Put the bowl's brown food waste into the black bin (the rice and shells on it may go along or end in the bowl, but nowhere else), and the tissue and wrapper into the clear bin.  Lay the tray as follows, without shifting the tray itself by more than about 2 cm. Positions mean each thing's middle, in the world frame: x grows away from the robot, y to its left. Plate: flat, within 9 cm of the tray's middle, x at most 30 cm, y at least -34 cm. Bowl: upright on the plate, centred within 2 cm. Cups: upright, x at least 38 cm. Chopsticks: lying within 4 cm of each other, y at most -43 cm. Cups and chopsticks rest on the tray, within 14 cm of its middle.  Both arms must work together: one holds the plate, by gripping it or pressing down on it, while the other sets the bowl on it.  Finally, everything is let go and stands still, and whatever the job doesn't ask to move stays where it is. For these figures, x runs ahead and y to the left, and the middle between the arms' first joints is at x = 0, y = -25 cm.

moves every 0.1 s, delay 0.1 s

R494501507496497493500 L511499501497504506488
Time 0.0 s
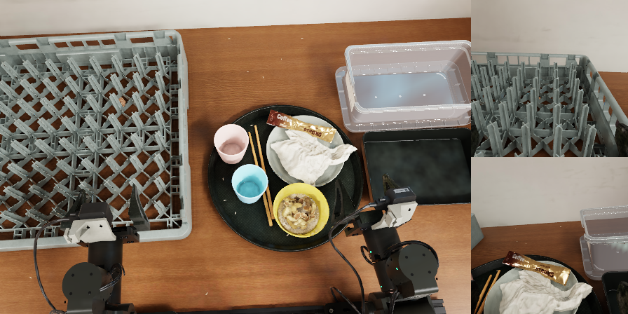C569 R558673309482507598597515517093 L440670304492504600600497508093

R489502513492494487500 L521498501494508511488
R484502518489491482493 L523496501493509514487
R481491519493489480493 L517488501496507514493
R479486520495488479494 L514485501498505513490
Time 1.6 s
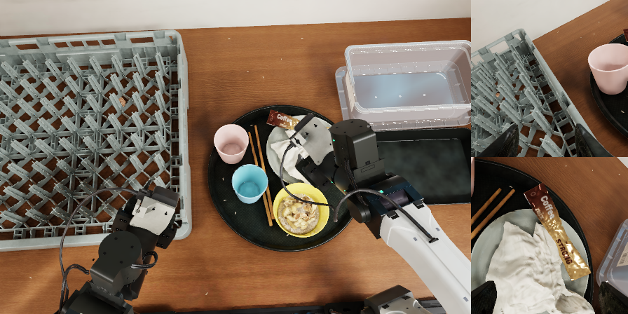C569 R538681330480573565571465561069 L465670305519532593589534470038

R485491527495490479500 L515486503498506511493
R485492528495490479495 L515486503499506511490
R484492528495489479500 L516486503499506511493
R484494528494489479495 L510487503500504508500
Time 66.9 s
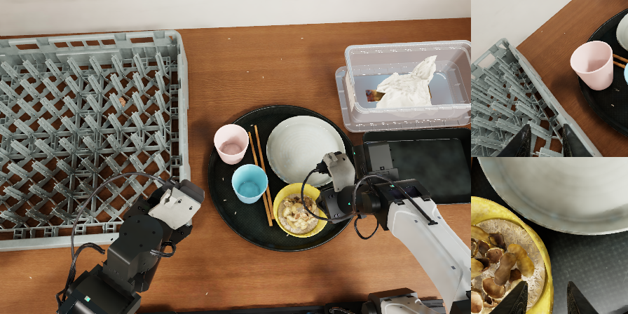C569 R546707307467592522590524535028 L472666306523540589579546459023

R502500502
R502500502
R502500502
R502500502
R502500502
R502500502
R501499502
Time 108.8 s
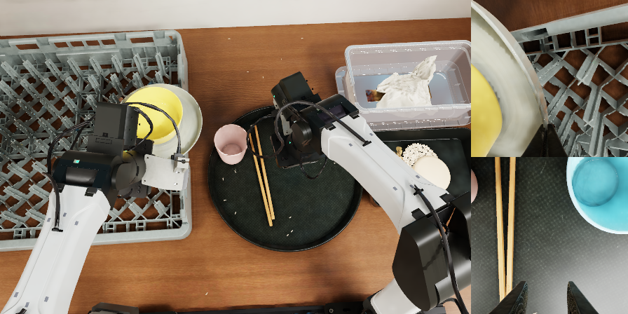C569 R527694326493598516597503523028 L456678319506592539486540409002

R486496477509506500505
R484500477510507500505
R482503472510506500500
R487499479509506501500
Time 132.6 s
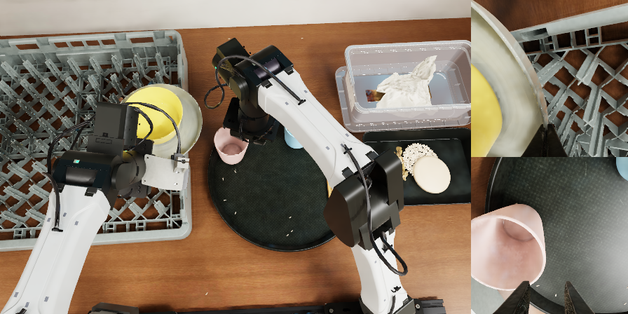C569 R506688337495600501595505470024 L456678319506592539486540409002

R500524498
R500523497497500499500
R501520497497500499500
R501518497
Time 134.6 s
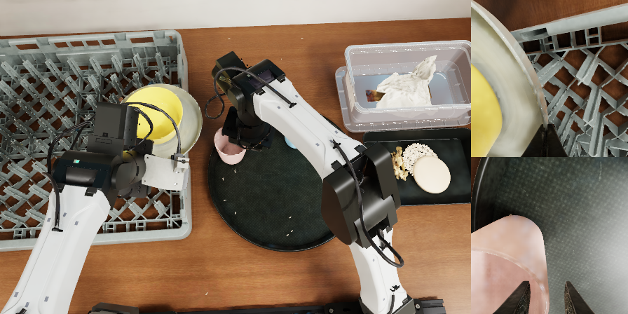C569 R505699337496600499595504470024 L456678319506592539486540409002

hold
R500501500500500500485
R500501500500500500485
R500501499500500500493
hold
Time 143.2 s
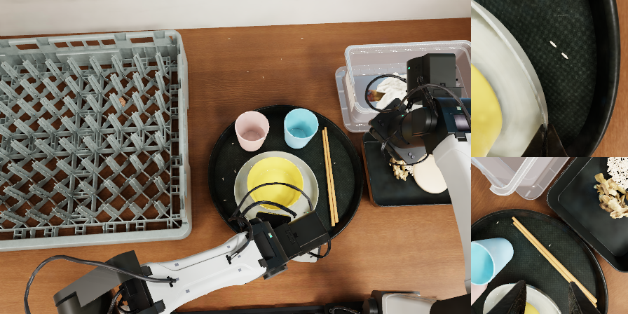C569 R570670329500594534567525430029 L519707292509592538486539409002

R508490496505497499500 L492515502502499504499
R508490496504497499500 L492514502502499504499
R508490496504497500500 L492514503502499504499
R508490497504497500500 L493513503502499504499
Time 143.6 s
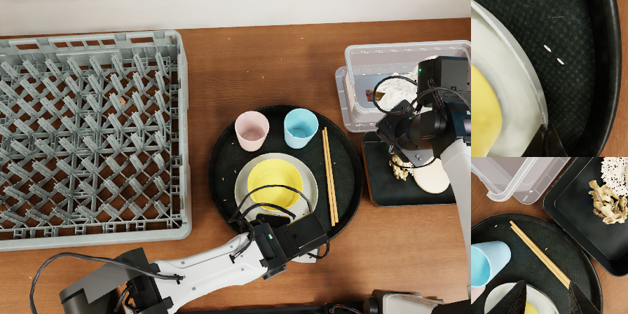C569 R573669329500594535567526430029 L519710292509592538486539409002

R505491497504497500500 L492511502502499505499
R501491497504497500500 L492508501502499504499
R500492498504498500500 L492506502503499504499
R500492498504498500500 L492505502503499504499
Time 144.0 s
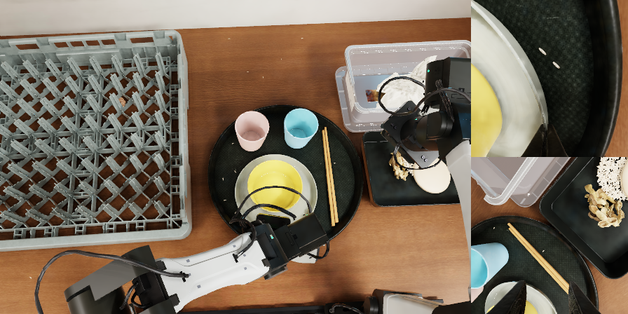C569 R575669328500593536567526431029 L519712292509592538486539409002

R500492498503498500500 L492505502503499504499
R500492498503498500500 L492505503503499504499
R501491499503498500500 L492505503503499504499
R501491499503498499500 L492505503503499504499
R501491499503498499500 L492505503503499504499
R501491499503499500500 L492505503503499504499
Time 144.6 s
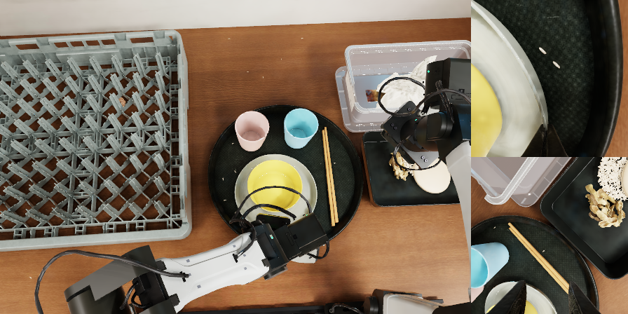C569 R575669328500593536567526431029 L519712292508592538486539409002

R500491499503498500500 L494504502502499503499
R500491499503498500500 L496503501
R500491499503498500500 L498501500
R500491499503499500500
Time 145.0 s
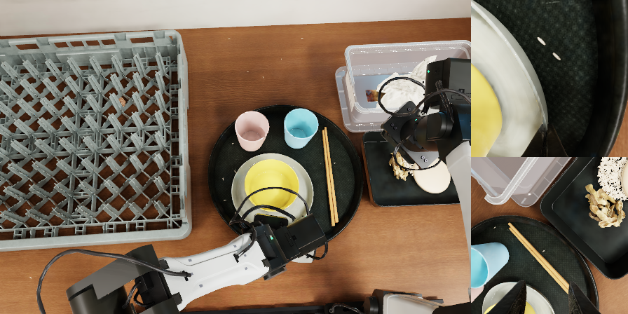C569 R575669328500593536567526431029 L517713292506591540485541410002

R500491499503498500500
R500492499503499500500
R501492499503499500500
R501492499503499500500
R501492499503499500500
R501493499
R501493499
R500493499
R500493499
R501493499
R501493499
R500493499 L500501500500500500516
R500493499 L500501500500500500516
R501493499 L500501499500500500511
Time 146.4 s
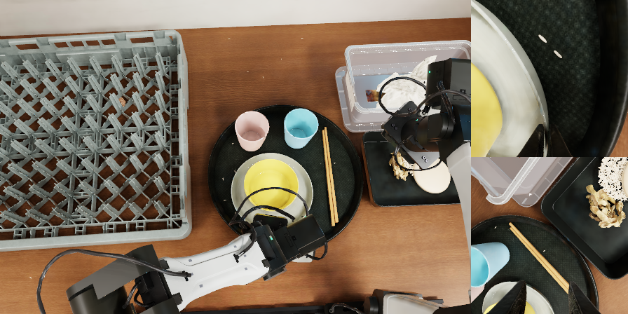C569 R575668328500593536568527431029 L516713293505591541486541410011

R501493499 L502500499
R500493499 L503500498
R501493499 L503500498
R501493499 L509490500499501496500
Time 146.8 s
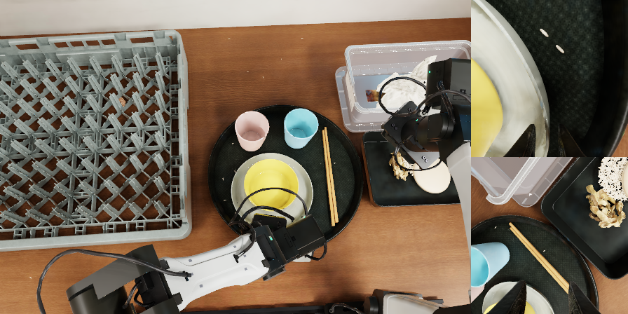C569 R575668328500593536568527431029 L516713293504591542486542411017

R500493499 L514480502501501493500
R500493499 L513466498501501493500
R501493499 L512452495501501493500
R500493499 L507441494501501492500
R500493499 L501438495501501492500
R501493499 L485441496500500494500
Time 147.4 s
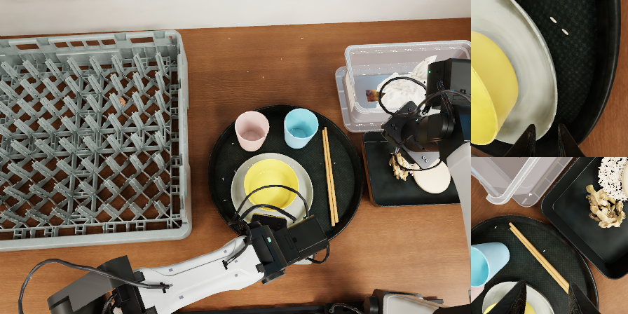C569 R575668328500593536568527431029 L514702291504591542485542410017

R501493499 L475444497499500495500
R500494499 L468446498499501496500
R500493499 L465446500499501496500
R500493499 L481461501499502495500
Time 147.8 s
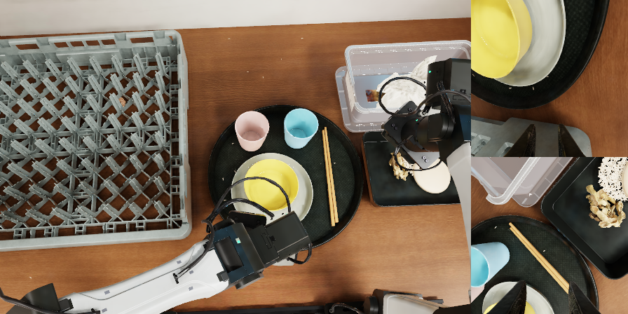C569 R575668328500593536568527431029 L502687289501591542485541410017

R500493499 L498476501499503494500
R500493499 L506489500498503495500
R500493499 L506492499497503496500
R501495499 L506492499497502496500
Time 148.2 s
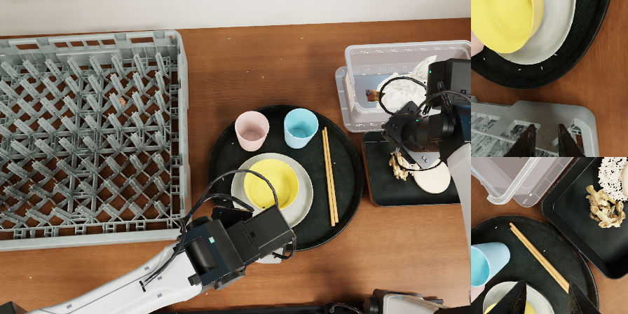C569 R575668328500593537568527432029 L498681289502590543485543411017

R501497500 L505492499497502496500
L505492499497502496500
L505492499497502496500
L505492499497501496500
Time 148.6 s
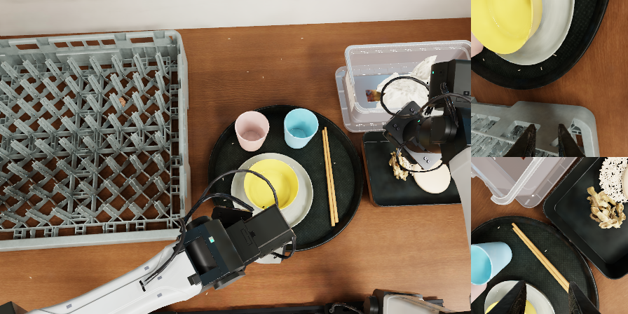C569 R575667328500592538568528433029 L498681289502590543485542411017

L506492499498501496500
L506492500498501496500
L506492500498501496500
L506492500498501496500
L506492500498501496500
L506492500498501496500
L506492500498501496500
L505493500498501496500
L503496499498501497500
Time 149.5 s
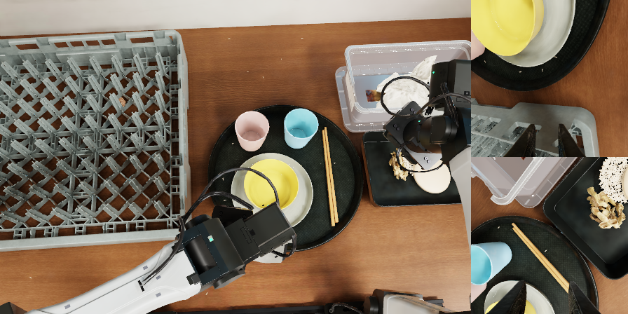C569 R575667328500592538568528433029 L498680289504591542485542410017

L501498499
L501498499
L501497499
L501497499
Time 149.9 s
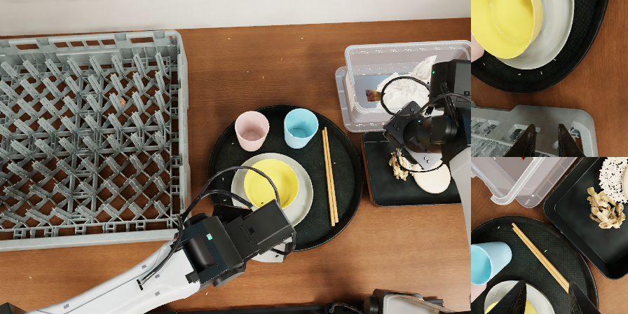C569 R575667328500592538568528433029 L499680289505591541485541410017

L501497500
L501497500
L501497500
L501497500
L501497500
L500497500
L500498500
hold
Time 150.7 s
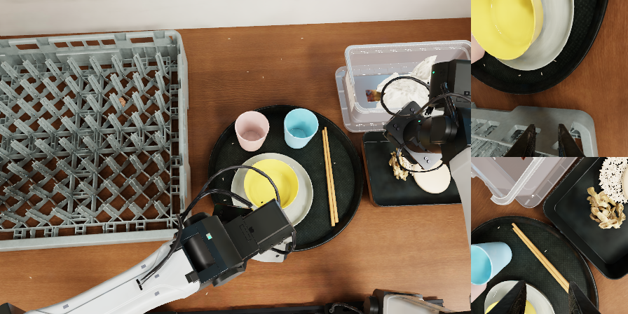C569 R575667328500592538568528433029 L499679289506591540485541410017

hold
hold
hold
hold
hold
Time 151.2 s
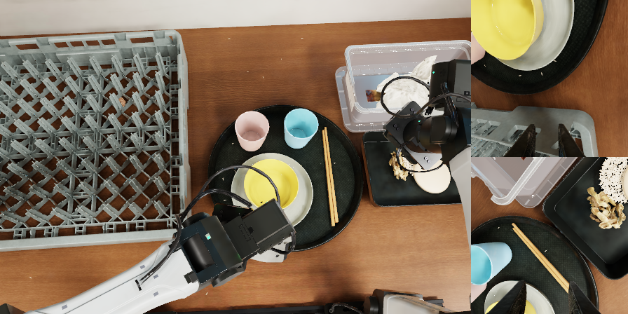C569 R575667328500592538568528433029 L499679289506591540485541410017

done
